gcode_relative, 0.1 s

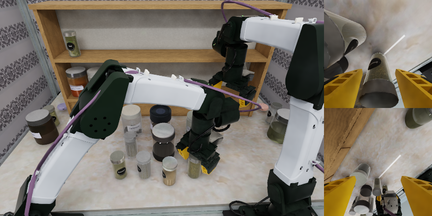R 325 -248 184, 6 -9 -99, -78 -62 1, 93. L 153 -108 58, 0 1 -100, -74 -67 -1, 66. Camera -229 12 530, 82 -3 -57, -4 -100 0

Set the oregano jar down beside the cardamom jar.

T1 G91 G1 X-0.3 Y-0.1 Z-0.3 A-0.2 B0.1 C0.2 S93.0
T2 G91 G1 X0.2 Y0.1 Z0.3 A0.0 B0.0 C0.0 S24.2
